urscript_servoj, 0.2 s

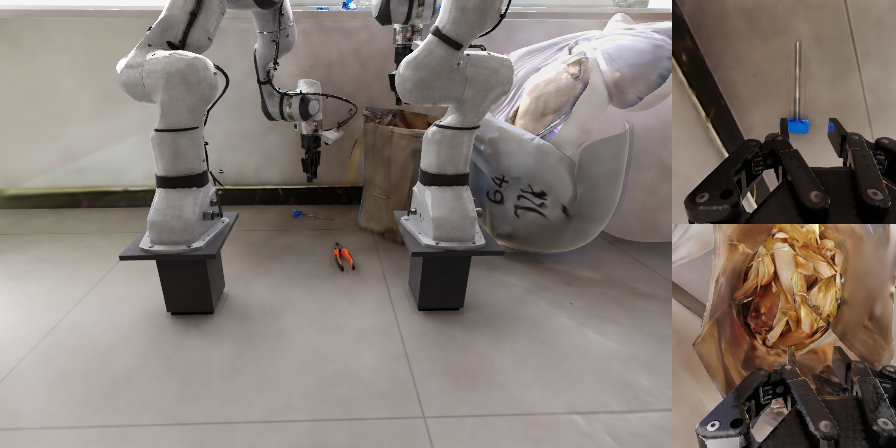R joints 8 -16 -5 -141 -2 125 -39, 441 -286 444, 0 0 -100, -66 75 0, 40. L joints -33 37 4 -117 -6 155 -98, 515 24 161, 0 -1 -100, -95 32 0, 43. Camera -868 -26 583, 91 -3 -40, -3 -100 0
servoj([0.1331, -0.2876, -0.0863, -2.4620, -0.0372, 2.1850, -0.6815]) # right
rq_move(139) # right
servoj([-0.5806, 0.6499, 0.0764, -2.0430, -0.1011, 2.6979, -1.7078]) # left
rq_move(130) # left

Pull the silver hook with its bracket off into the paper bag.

servoj([0.1331, -0.2927, -0.0832, -2.4457, -0.0386, 2.1593, -0.6764]) # right
servoj([-0.5869, 0.6342, 0.0800, -2.0489, -0.0978, 2.6878, -1.7135]) # left
rq_move(125) # left
